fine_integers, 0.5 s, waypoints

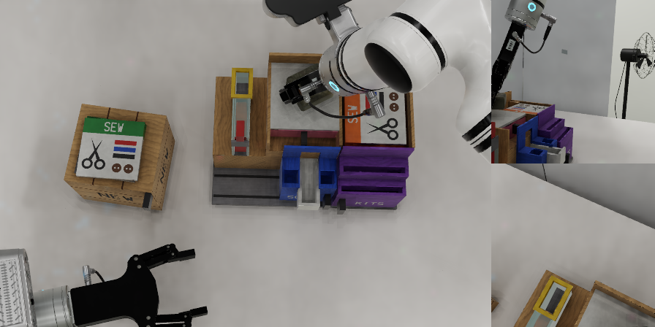R 489 -55 164, 29 17 -94, 51 -86 0, 47. L 239 79 134, 27 -96 -12, -96 -28 6, 62. Camera 165 10 905, 28 1 -96, 5 -100 0
48887,-5540,16429,-29035,-7890,-5023,4733,23901,7942,13440,15313,-10895,12927,6200

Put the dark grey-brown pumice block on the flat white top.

48823,-5242,16415,-28985,-7925,-5026,425,23920,7921,13464,15312,-10905,12917,6200
